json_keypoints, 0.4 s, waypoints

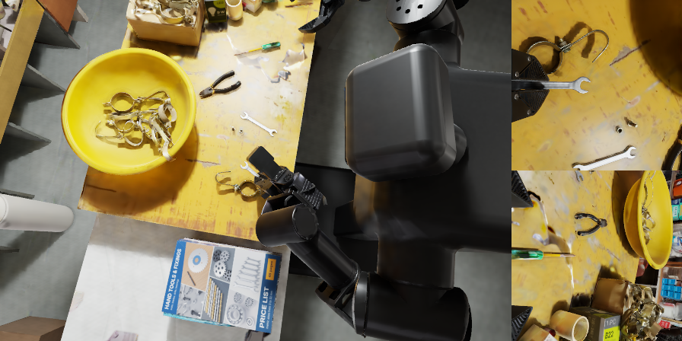R 227 -507 129, 76 33 -57, 40 -92 0, 103. L 243 -19 66, 39 -23 -89, -52 -85 -1, 9. Camera 230 165 1047, 3 -20 -98, -99 -15 0
{"right": {"points": [135.9, -546.5, 196.5, 202.1, -450.6, 128.7, 251.1, -563.4, 128.5]}, "left": {"points": [196.5, 9.4, 173.3, 235.7, -31.1, 66.4, 251.0, -6.1, 66.5]}}

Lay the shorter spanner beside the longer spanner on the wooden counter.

{"right": {"points": [135.8, -546.6, 196.4, 202.1, -450.8, 128.5, 251.0, -563.5, 128.4]}, "left": {"points": [210.7, -52.3, 169.0, 253.4, -88.2, 62.3, 263.5, -70.9, 62.4]}}
